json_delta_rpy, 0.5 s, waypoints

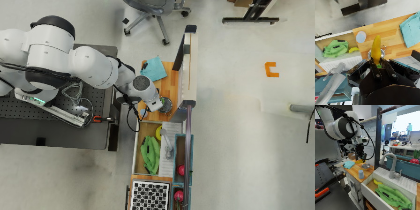R 583 5 123, 17 -1 -99, 18 98 2, 26. Camera 620 -272 1318, -2 22 -98, 99 10 0

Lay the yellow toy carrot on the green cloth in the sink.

{"arm": {"position": {"x": -37.7, "y": -208.1, "z": -48.8}, "rotation": {"roll": -5.1, "pitch": -0.6, "yaw": -38.7}, "grip": 0.00}}
